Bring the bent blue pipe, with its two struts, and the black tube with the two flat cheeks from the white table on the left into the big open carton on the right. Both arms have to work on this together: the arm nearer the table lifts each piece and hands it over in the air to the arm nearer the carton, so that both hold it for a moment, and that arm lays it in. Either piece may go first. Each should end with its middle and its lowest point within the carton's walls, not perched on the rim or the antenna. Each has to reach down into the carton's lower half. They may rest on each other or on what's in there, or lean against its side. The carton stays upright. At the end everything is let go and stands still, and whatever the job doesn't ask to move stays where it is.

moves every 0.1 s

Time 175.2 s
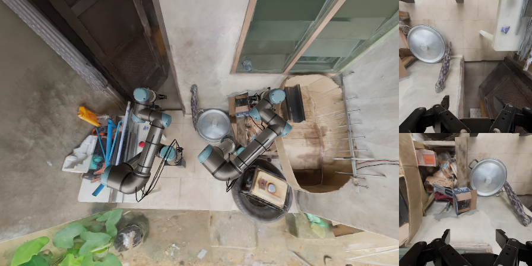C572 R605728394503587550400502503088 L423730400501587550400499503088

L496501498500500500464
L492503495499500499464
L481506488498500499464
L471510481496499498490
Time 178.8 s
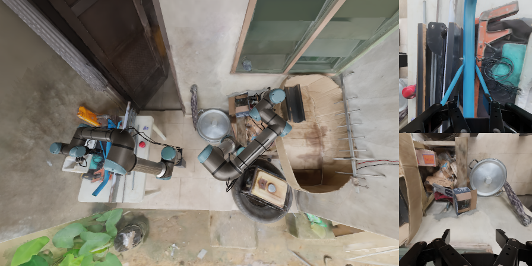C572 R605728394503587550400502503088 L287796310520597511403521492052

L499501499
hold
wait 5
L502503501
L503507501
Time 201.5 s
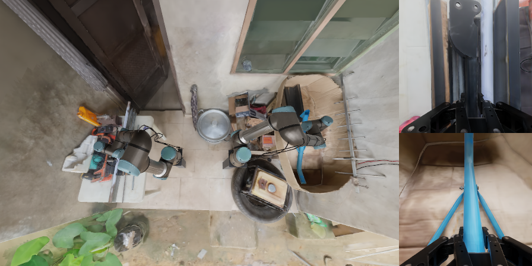C572 R735822338500598479400501503038 L322823310500600500400500503028

R498504502
R498503502
R498501501
hold
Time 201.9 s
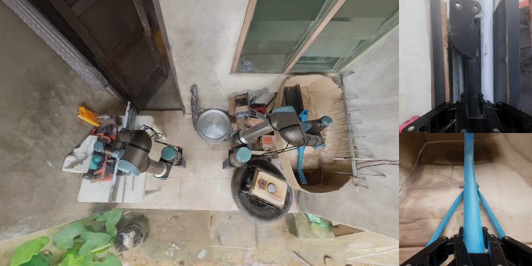C572 R735823339500598479400500503038 L322823310500600500400500503028

hold
hold
hold
hold
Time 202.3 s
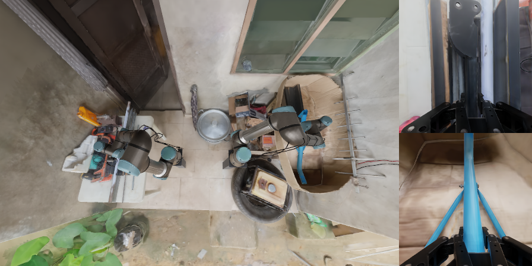C572 R735823339499598479400500503038 L322823310500600500400500503028

R501498499
R501498499
R502498499
R502499499500501500518 L500500500500500500472
R502499499500501500518 L500500500500500500472
R502499500500500500518 L500500500500500500472
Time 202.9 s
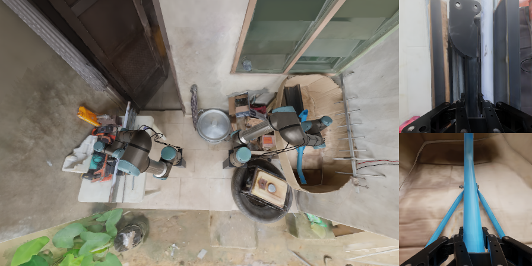C572 R735823339499598479400500503038 L322823310500600500400500503026

R501500500500500500518 L500499500
R501496501500500500518 L498498501500500500476
R499492501500500500505 L496496501500500500476
R499479502 L496487501500500500476
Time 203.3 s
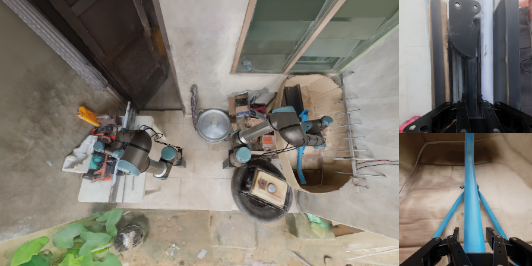C572 R735822339499598479400500504056 L322822310500600500400500503024

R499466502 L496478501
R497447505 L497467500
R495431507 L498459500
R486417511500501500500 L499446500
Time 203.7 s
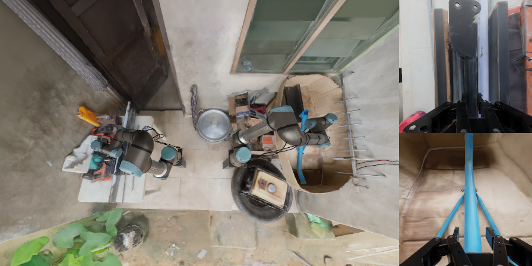C572 R735810339499598479400500504056 L321815310501600500400501503024

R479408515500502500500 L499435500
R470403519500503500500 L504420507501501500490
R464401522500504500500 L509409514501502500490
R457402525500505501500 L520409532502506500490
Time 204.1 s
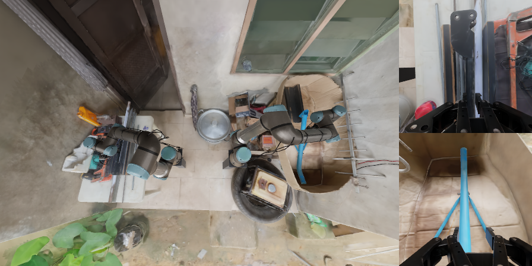C572 R730791343499598479400500506056 L321801311500600500400500504020

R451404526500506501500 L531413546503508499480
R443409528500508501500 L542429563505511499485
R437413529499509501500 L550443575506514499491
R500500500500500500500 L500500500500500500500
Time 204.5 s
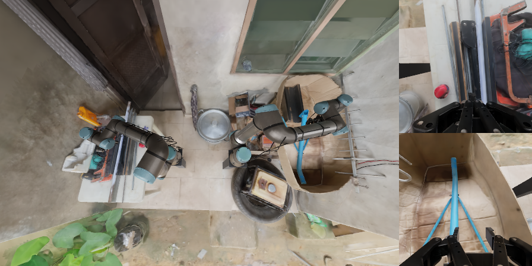C572 R719768349498598479401500511056 L328781323501600503401501511000

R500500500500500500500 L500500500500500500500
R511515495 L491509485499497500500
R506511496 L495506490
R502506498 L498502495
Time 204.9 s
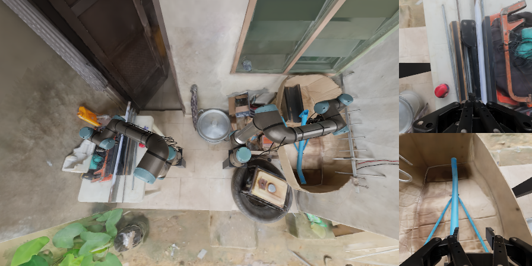C572 R719767349498598479401500511056 L329781323501600503401501511000

R500504499 L499502498
R500503500
R499503500
R499503500
R499502500
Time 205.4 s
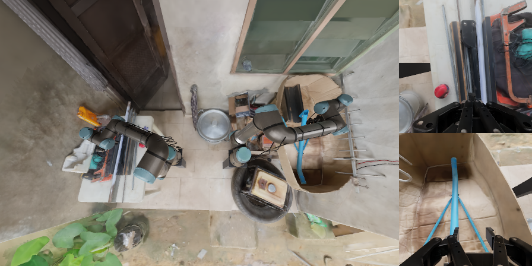C572 R719767349498598479401500511056 L328781323501600503401501511000

hold
hold
hold
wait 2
L499503498500500500528
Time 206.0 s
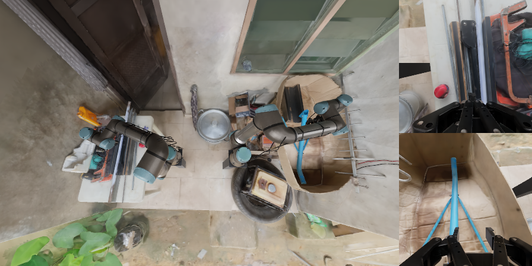C572 R719768349497598479401500511056 L328781323501600503401501511000

L497507496499499500528
L493519489499498500528
L489529483499497500528
L484543475498496501514
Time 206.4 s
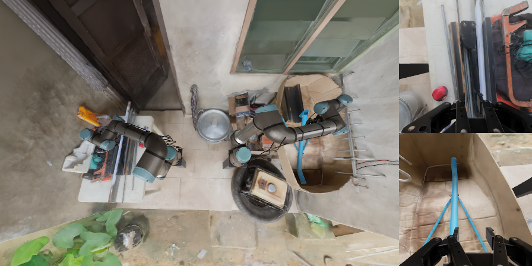C572 R719768349497598479401500511056 L327785321501600502400501509028

L479554468498495501500
L479557467498495501500
L479556467498495500500
L483546473498495500500
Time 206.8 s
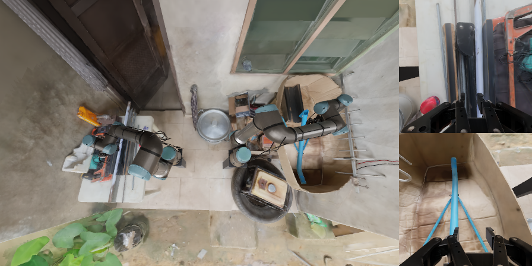C572 R719768349498598479401500511056 L322798313500600501400500505028

L487535479498496500500
L492523486
L495514492
L498507496
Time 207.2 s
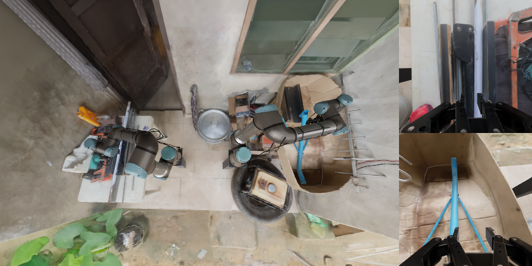C572 R719768349498598479401500511056 L319805309500600499400500503028

L499503498
hold
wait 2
L500505502
L500509503
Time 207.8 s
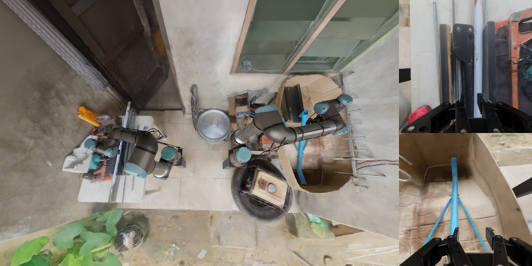C572 R719768349498598479401500511056 L319805309500600499400500502028

L500522505
L500533507
L501537506
L501539505
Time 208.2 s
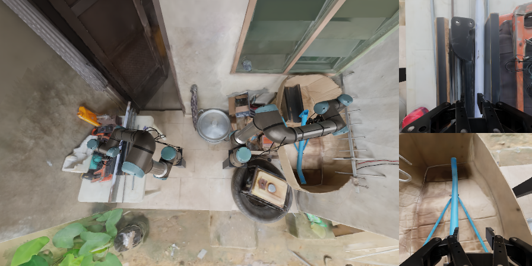C572 R719768349498598479401500511056 L319811310500600499400500502028

L502532503
L502525502
L503518502
L504513501
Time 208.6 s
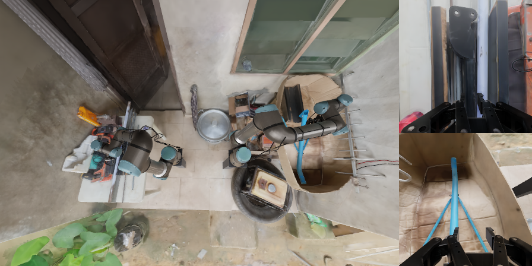C572 R719768349498598479401500511056 L320819311500600499400500502028

L504509501
L505508501
L504507501
L503507501
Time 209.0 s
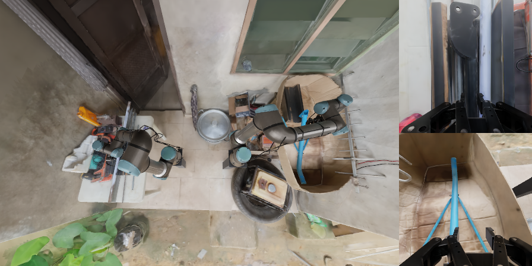C572 R719768349498598479401500511056 L321821311500600499400500502028

L502507501
L501506501
L501505501
L501503501
